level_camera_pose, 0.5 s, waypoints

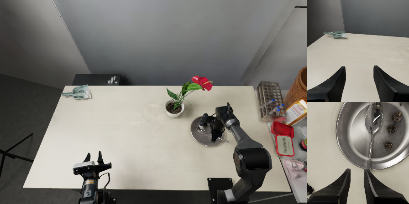R 326 891 391, 11 99 -3, 48 -3 88, 21. L -293 822 259, -15 27 95, 99 -2 17, 46. Camera 1001, -1 83 56, 100 2 0
R581723348511599497548497588021 L427706315485527595599498517046

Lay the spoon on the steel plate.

R581723347511599495549499587022 L427706315485527595599498516046
